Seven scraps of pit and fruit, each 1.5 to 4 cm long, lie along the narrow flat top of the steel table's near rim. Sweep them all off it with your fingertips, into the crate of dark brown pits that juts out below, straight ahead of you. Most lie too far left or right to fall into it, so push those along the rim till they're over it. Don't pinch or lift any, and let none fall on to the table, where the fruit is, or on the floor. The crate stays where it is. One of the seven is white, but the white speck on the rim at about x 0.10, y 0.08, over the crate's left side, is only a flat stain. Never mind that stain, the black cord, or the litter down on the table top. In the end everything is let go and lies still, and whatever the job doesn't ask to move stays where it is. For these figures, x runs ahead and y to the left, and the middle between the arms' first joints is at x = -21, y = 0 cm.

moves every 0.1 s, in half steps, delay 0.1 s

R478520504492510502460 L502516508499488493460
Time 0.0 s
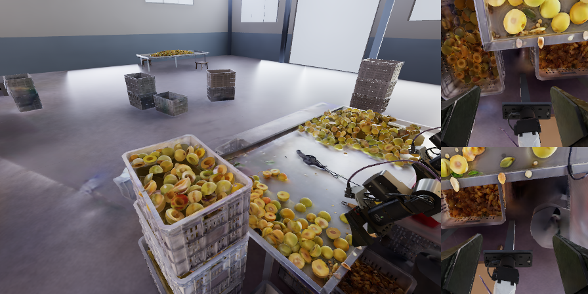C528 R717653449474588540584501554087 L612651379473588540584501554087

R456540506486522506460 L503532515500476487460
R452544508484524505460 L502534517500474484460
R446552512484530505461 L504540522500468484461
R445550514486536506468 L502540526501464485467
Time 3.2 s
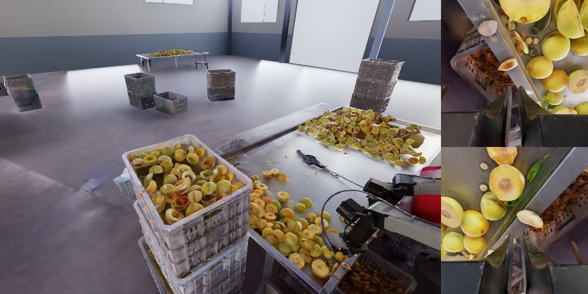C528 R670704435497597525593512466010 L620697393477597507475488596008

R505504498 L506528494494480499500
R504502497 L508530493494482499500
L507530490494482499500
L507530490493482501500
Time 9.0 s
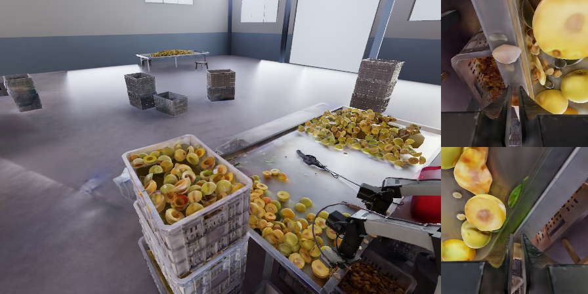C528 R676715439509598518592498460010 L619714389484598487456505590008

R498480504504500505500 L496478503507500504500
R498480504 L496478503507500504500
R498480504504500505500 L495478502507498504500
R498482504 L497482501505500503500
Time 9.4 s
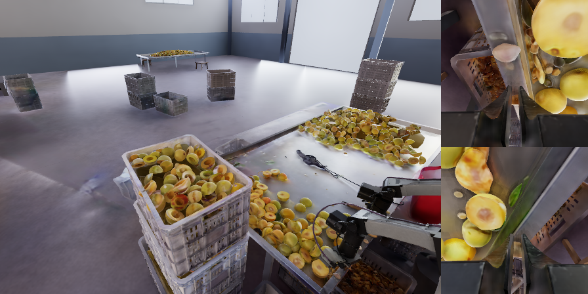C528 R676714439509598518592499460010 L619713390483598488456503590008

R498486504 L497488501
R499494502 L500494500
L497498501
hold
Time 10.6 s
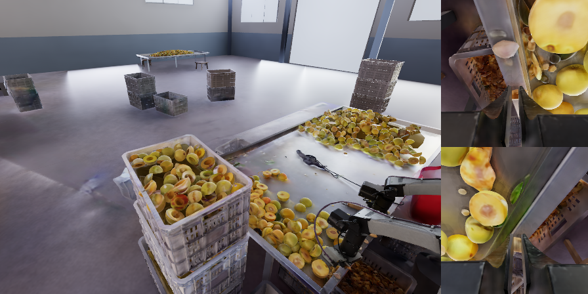C528 R676712439507598519592501460010 L619711390482598490456501590008

hold
R502506505498504499500 L497508496498494499500
R503514506496510498500 L492516493496486498500
R503514506496508498500 L494516494496486498500
R503514506496508498500 L497516496496490498500
R503514504496506498500 L501514498496494498500
R501514503496506498500 L501514498496494498500
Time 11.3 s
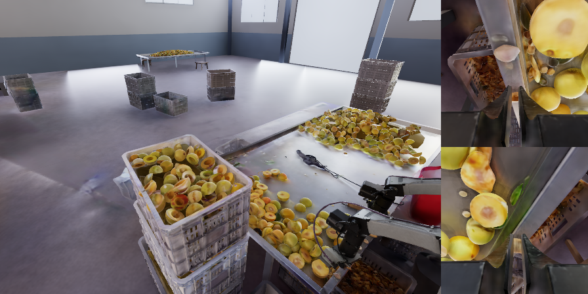C528 R676712439508598519591501459010 L618711389482598490453501588008

R502514501497504496500 L503514499496494498500
R502514501497504496500 L503514499496494498500
R497514494497498496500 L507514504
R491514484497490496500 L514510508
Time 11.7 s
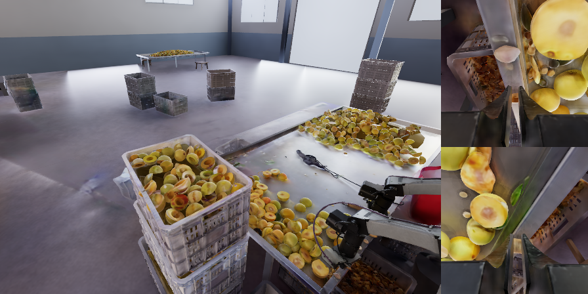C528 R676712439508598519591501458010 L618712389483598489452501588008

R485510469497474494500 L523506517
R478508456497458494500 L531502523502498501500
R475506446496446491500 L542502532504494502500
R478506445496440491500 L546500536505490503500
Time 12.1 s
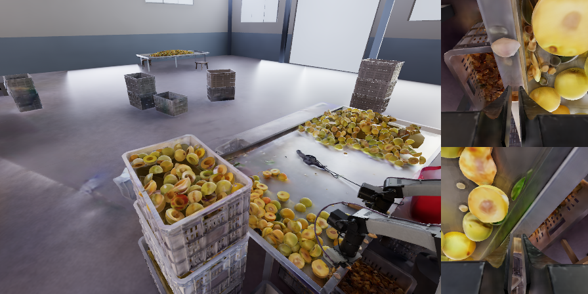C528 R674713436508598519594499466010 L620713391483598488450502587008

R481484456501448498500 L544500533507486504500
R484462466506456506500 L538500530507484504500
R501442498509482512500 L540500524504494502500
R516424525514502521500 L545500522502506501500
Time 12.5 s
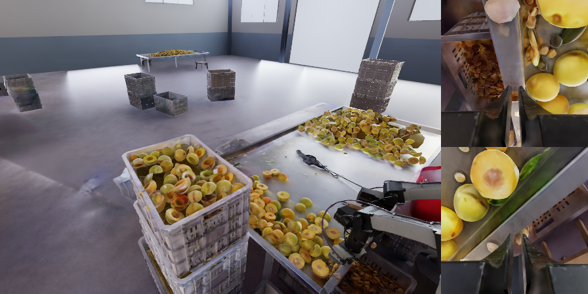C528 R671712430505598520599497487010 L627713396482598490446498584008

R517432527512508520500 L537500515502510501500
R534456543509520514500 L540500515500514500500
R546482550503530506500 L544500515500518500500
R558496556500538504500 L555500516500524500500
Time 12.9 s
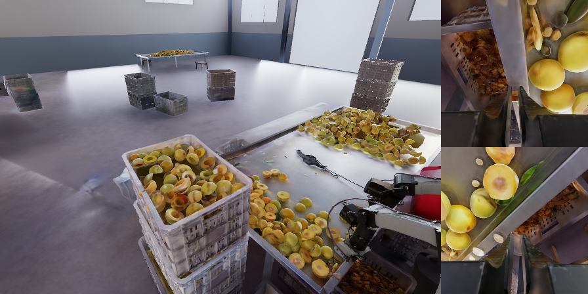C528 R674703436498597525598507480010 L633713399481598492451498587008

R566496558500544504500 L560500514500526500500
R567496552500546504500 L549478515508522502500
R568496546500546504500 L536456513516518504500
R566496538500542504500 L495442504521508507500
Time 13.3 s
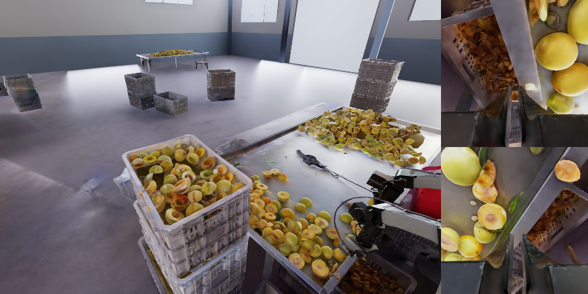C528 R684703447503597525590508457010 L641713401480598494461497592008

R563496531502538505500 L462430495525502509500
R554496522502532505500 L445436488521498507500
R551500519500530504500 L429458475512496507500
R551506519499530502500 L425476471504498505500
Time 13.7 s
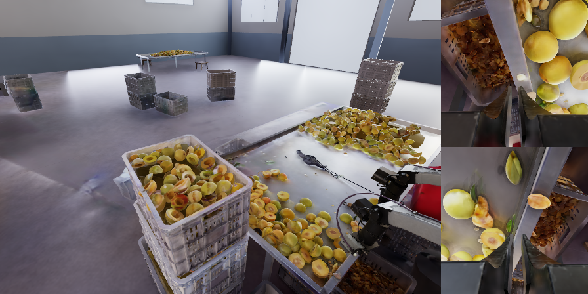C528 R693703455507597523579509439010 L636705401478597503458487590008

R552512517497532501500 L427484467502500505500
R536510506497522501500 L427484463502500505500
R519508494497510501500 L430484462502500505500
R507508488 L433484464502500505500
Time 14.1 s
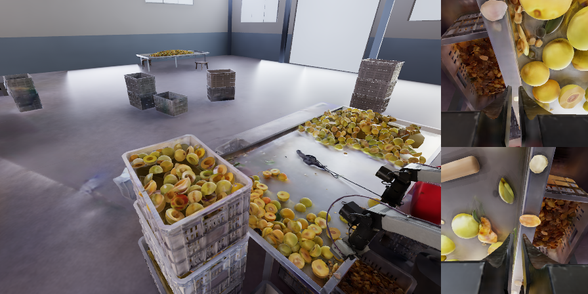C528 R700704459510597522569509428010 L623704395477597500452489587008

R503508486 L454484475503504506500
R503506486 L463486480502506505500
R503506486 L468488483503506504500
R501502489 L467490482503504504500
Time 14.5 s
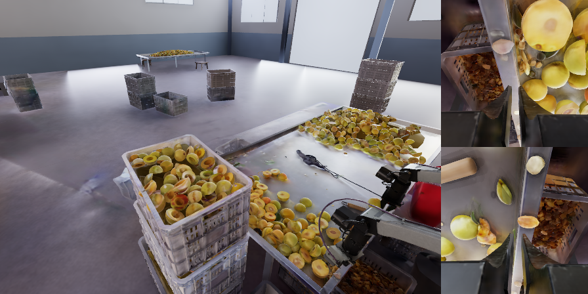C528 R701705458511597521568508427010 L616704389477597497449491586008

R498496495 L468492483
R496492500 L476492489503504504500
R496494500 L480494494503506504500
R496496500 L481494497503504504500
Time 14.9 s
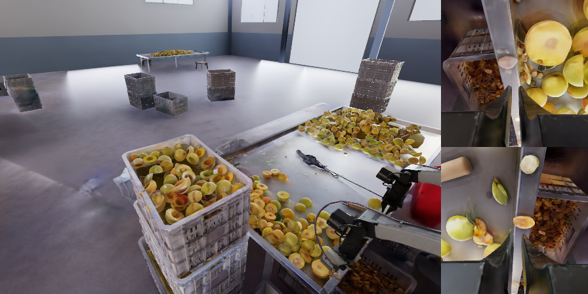C528 R701705457511597520568508427010 L611704385478597496448492585008

L481496497503504504500
L480496496
L481498497
L484498500503504504500
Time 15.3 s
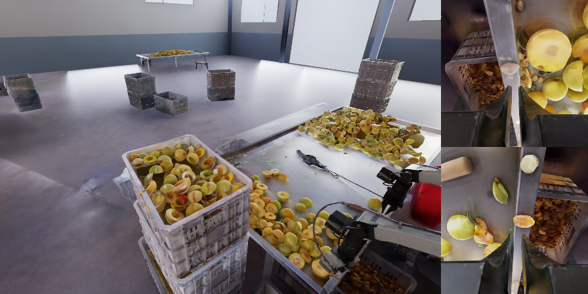C528 R702705457511597521568508427010 L609704383478597495447492584008

L488498505503506504500
L492496507503506504500
L491496509503506504500
L491498509503504504500
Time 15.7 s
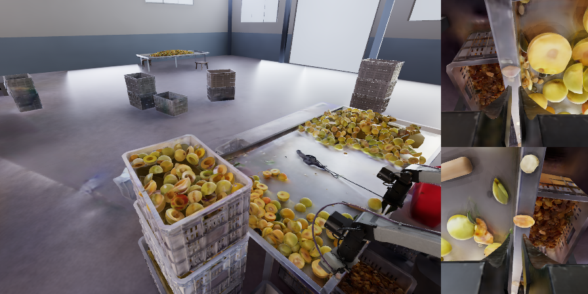C528 R701705457511597521568508427010 L609704383478597494447493584008

L491498509503504504500
L493498508503504504500
L493496508
L493498508
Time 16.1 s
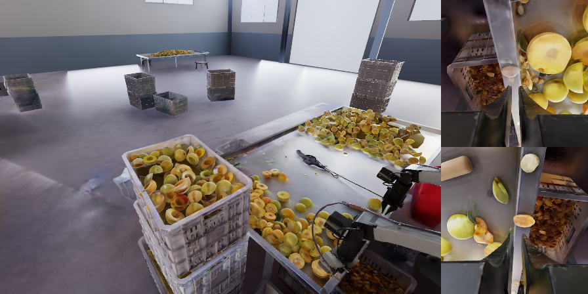C528 R701705457510597520568508427010 L609704383478597495448493585008

L494498506
L496500503
hold
hold
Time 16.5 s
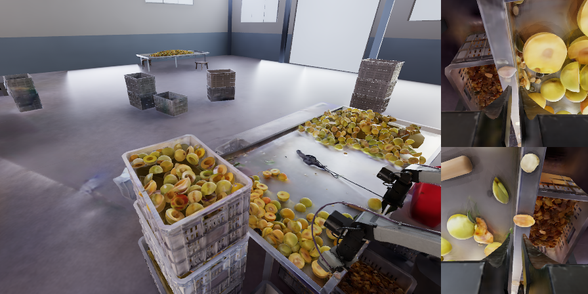C528 R701705457510597520568508427010 L608704384477597496449491585008

hold
hold
R515516510496508498500 L488514484496494495500
R529530518493516496500 L475528471490488493500
R533546515488518493500 L475542466486488488500
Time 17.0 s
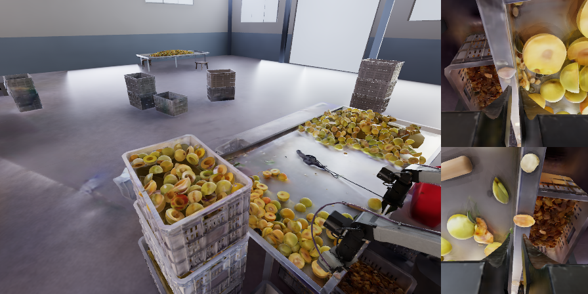C528 R702705458510597520567508427010 L607705383477597495448492585008

R532562513483518489500 L482548470485492485500
R519560503482510491500 L495538484489498487500
R511550497484506491500 L500528491491500491500
R510530499490504493500 L504512497496502495500
